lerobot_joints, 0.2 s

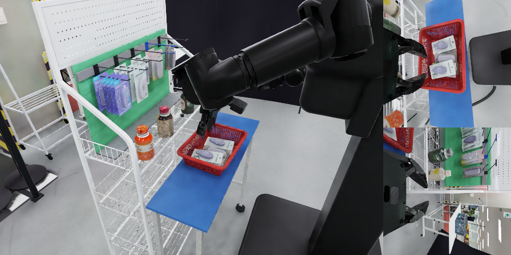R joints 38 -29 0 -116 -27 2 -12, 413 -327 87, 95 0 -30, 0 -100 0, 56. L joints -65 34 -100 -104 -43 -15 -69, 373 50 19, 17 -3 -98, 9 100 -1, 54. Camera 50 872 618, 36 -76 -54, -91 -42 0
{"right_j1.pos": 38.4, "right_j2.pos": -28.9, "right_j3.pos": -0.3, "right_j4.pos": -115.9, "right_j5.pos": -27.3, "right_j6.pos": 1.8, "right_j7.pos": -12.1, "right_grip.pos": 63, "left_j1.pos": -64.5, "left_j2.pos": 33.7, "left_j3.pos": -99.6, "left_j4.pos": -103.9, "left_j5.pos": -43.1, "left_j6.pos": -15.3, "left_j7.pos": -69.2, "left_grip.pos": 60}

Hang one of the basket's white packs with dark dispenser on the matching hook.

{"right_j1.pos": 38.4, "right_j2.pos": -28.9, "right_j3.pos": -0.3, "right_j4.pos": -115.9, "right_j5.pos": -27.3, "right_j6.pos": 1.8, "right_j7.pos": -12.1, "right_grip.pos": 63, "left_j1.pos": -64.7, "left_j2.pos": 33.0, "left_j3.pos": -99.7, "left_j4.pos": -103.1, "left_j5.pos": -42.9, "left_j6.pos": -15.5, "left_j7.pos": -69.5, "left_grip.pos": 61}
